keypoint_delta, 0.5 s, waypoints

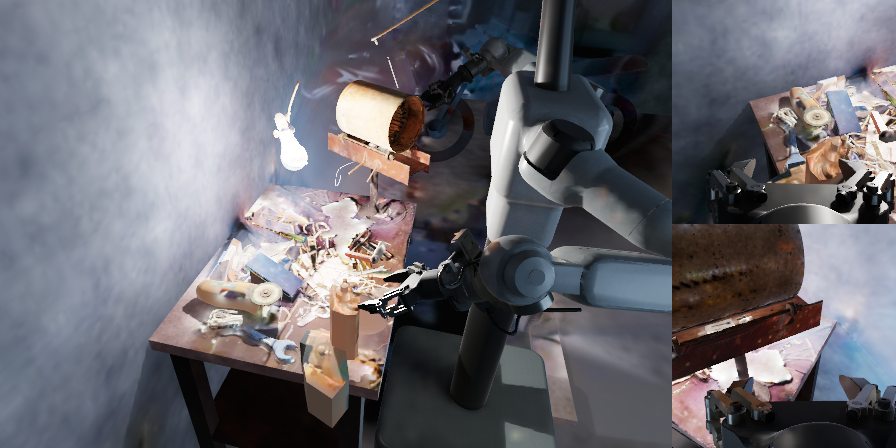R 324 561 1585, -79 58 -20, -26 -2 97, 89. L 70 567 598, -66 58 48, 60 1 80, 89. Camera 925, 0 57 82, 100 0 0

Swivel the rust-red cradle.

R491549457501470482484475450
